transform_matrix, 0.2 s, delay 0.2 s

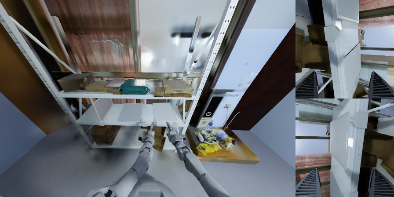R 624 -186 100, 91 12 -40, -40 -5 -91, 119. L 620 -25 100, 89 -19 -41, 40 -9 91, 118. Base. Camera 55 26 838, 84 0 -54, 0 -100 1
right matrix: 0.135 -0.401 0.906 0.624 -0.991 -0.053 0.124 -0.186 -0.002 -0.915 -0.404 0.100; gripper: 0.119
left matrix: 0.204 0.397 0.895 0.620 0.979 -0.086 -0.185 -0.025 0.003 0.914 -0.406 0.100; gripper: 0.118
base: 0.000 0.000 0.000

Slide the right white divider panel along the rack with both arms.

right matrix: 0.136 -0.401 0.906 0.624 -0.991 -0.053 0.126 -0.185 -0.002 -0.915 -0.404 0.100
left matrix: 0.205 0.397 0.895 0.620 0.979 -0.086 -0.186 -0.025 0.003 0.914 -0.406 0.100
base: 0.019 -0.005 -0.001
